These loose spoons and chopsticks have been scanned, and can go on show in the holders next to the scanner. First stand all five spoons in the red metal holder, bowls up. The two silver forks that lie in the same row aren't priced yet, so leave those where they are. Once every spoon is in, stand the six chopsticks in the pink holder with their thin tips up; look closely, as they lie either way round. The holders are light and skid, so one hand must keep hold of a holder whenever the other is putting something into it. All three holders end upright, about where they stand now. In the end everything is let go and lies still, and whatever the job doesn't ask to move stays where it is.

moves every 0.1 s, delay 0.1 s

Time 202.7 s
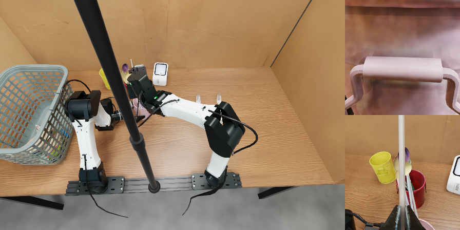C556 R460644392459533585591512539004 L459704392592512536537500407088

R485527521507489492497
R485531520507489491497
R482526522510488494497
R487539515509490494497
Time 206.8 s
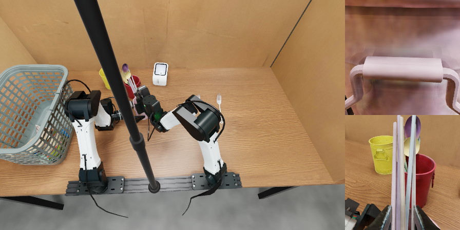C556 R459679395448523582584498554020 L458704392592512537537500407088

R516466474499501500514
R516461475501501502507
R519467474501502503507
R523477472500503502507
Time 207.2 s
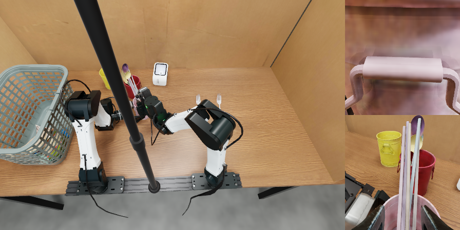C556 R463671387446526580582498557035 L458704392592512537537500407088

R523482473499504502500
R520483479500504502500 L500500500500500500514
R518484484501505503500 L500500500500500500507
R514490491501505503500 L497498499500500500505
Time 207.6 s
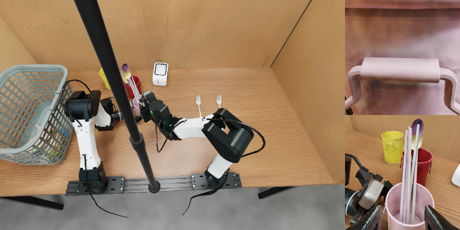C556 R468667377445527579582497558040 L458704392592512537537500407091

R510493497500505502500 L495497498
R507495502500504502500 L487492495
R506494503500504502500 L480486493
R506493502500504502500 L470478491
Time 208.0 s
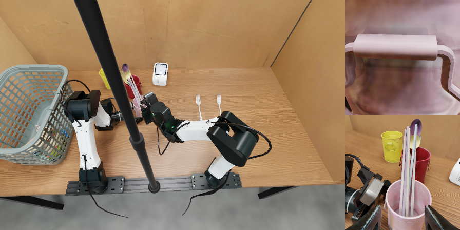C556 R470666375446527579582497557040 L456705390592515536537495407094

R506493502500504502500 L468473491506500500500
R505493502501503502500 L475475492508501500500
R503496502 L480478493509502500500
R502499502 L482482493508503500500
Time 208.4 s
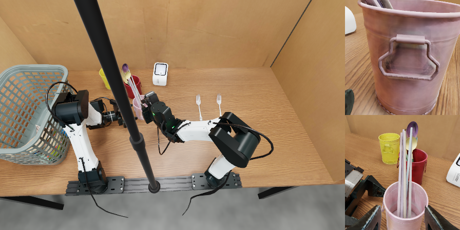C556 R471665376447526581583498555040 L448701387592515537538493408094

R501499501 L482482495508502500500
L483478501513502501500
L485477505514501501500
L488479506513501501500
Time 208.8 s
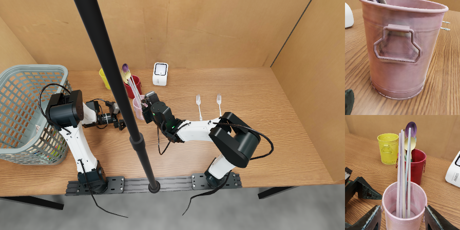C556 R471665376448526581584498554040 L444700383592515536537490408094

L489481505510501500500
L489482504509501500500
L488481505509501500500
L488481506510500501500
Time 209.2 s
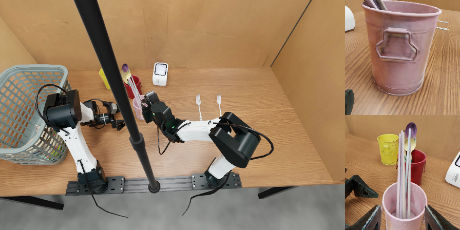C556 R471665376448526581584499554040 L441699382592515535537490407094

L490482508512500501500
L493483507510500500500
L495484507507500499500
L495485506505500499500
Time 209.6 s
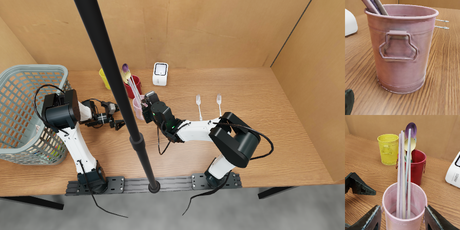C556 R471664376448526581584499554040 L440698382592515536536496407094

L495486506504500499500
L495485507505500499500
L496488506505500499500
L498492503
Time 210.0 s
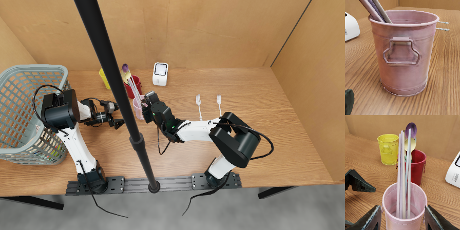C556 R471664376448526581584499554040 L439696383592513536536499407094

L499497501
hold
hold
hold
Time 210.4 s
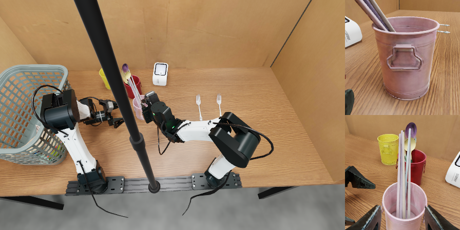C556 R471665376448526581584499554040 L439695384593512536536500407094

hold
hold
hold
hold
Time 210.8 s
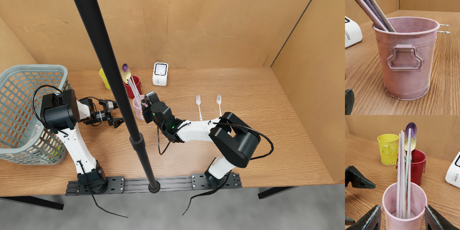C556 R471665376448526581584499554040 L438695384593512536536500407094

hold
hold
hold
hold
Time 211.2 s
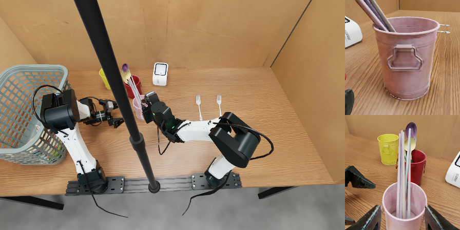C556 R471665376448526581584499554040 L438695384593512536536500407094

hold
hold
hold
hold
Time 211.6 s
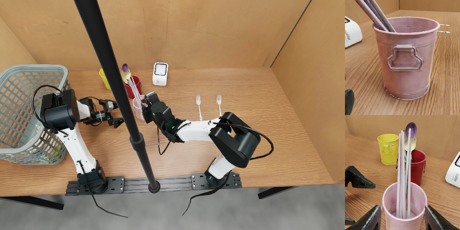C556 R471665376448526581584499554040 L438695384593512536536500407094

done
